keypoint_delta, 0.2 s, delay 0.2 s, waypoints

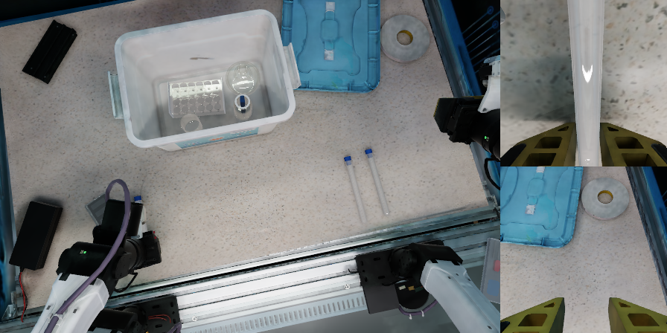R 358 531 193, -4 74 67, 100 0 6, 27. L -228 740 -75, 1 100 -1, 97 -1 24, 13. Camera 761, 0 99 15, 100 0 0

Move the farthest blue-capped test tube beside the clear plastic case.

R500501499496499501505499502 L499505499493500503506501507
